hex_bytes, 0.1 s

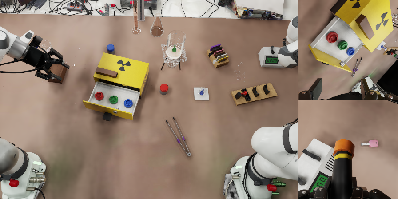R 781 1024 763, 42 90 15, 42 -4 -91, 33. L -362 912 575, 75 64 -15, 61 -59 53, 65. Camera 1184, 2 90 44, 100 -2 0

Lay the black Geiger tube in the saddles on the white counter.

7FC75781D7AA88389FFFF80080080080080080044E
